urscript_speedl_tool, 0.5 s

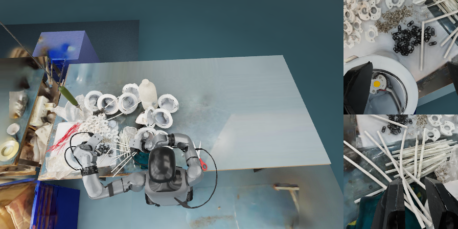R -230 1045 318, -75 65 14, 13 -7 99, 23. L -426 980 296, -3 92 38, 82 24 -52, 80. Camera 1151, 0 89 46, 100 0 0

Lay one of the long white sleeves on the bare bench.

speedl(in_tool([0.012, -0.021, 0.101, -0.22, -0.09, -0.08]), a=5) # right
rq_move(185) # right
speedl(in_tool([0.003, -0.001, -0.001, 0.01, 0.01, 0.00]), a=5) # left
rq_move(0) # left
